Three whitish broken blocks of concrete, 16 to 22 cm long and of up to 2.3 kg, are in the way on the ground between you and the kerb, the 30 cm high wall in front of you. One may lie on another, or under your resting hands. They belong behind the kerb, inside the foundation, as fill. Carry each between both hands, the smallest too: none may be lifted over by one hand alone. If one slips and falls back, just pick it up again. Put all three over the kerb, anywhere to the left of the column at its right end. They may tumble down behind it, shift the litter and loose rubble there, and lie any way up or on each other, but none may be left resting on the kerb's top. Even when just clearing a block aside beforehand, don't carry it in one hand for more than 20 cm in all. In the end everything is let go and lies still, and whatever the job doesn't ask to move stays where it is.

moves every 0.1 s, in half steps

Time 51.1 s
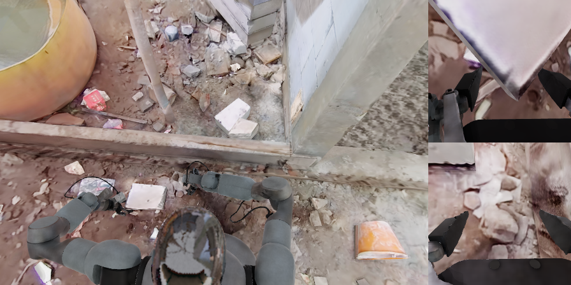C566 R461866349452584525519483597092e564749302 L381881316541591510559482422071e357736261

L509498514503498500484
L513496515503500497486
L520496514502500496490
L525494518503500495491
L528494521503500495491
L533492524505500493490
L539492527505500493490
Re504510492 L543490532506502492490
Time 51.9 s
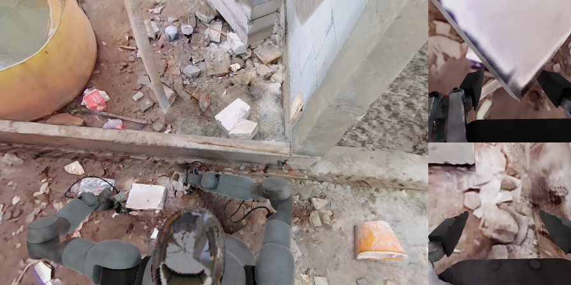C566 R461866349452584525519483597092e564749302 L381881317540591510560482422067e357736261

Re504510492 L547488534508502491490
L548488538508502491490
L549486543506504492490
L551484551506508492490
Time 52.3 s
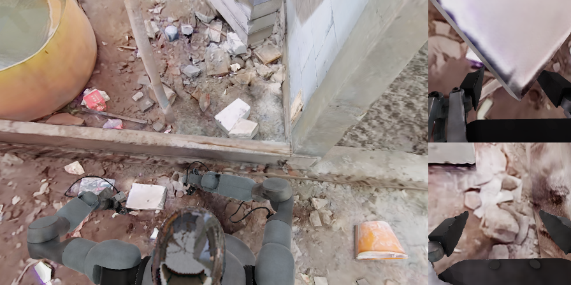C566 R461867349452584524519483597092e565750301 L381881317540591509559482421067e357736261

L555482559508510491490
L561480569509512489490
L500500500500500500492
R500500500 L500500500500500500494
